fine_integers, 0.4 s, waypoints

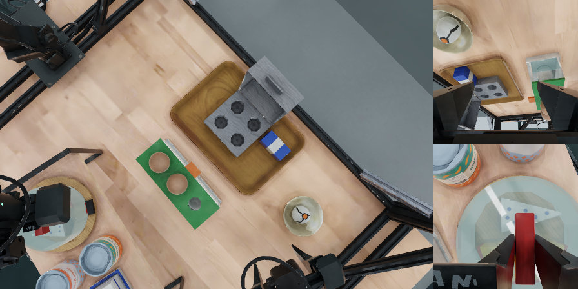R 194 -110 219, 18 29 -94, 85 -52 1, 14. L -66 260 164, -16 -47 -87, 95 -31 0, 80. Camera -113 39 732, -4 -5 -100, -73 69 0
19437,-10988,21947,-25634,-14439,-4571,1403,-6599,25995,16370,22466,16253,-6003,7952

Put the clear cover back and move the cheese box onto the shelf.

19434,-10958,21782,-25602,-14423,-4610,0,-6609,26003,16365,22468,16255,-6001,7960
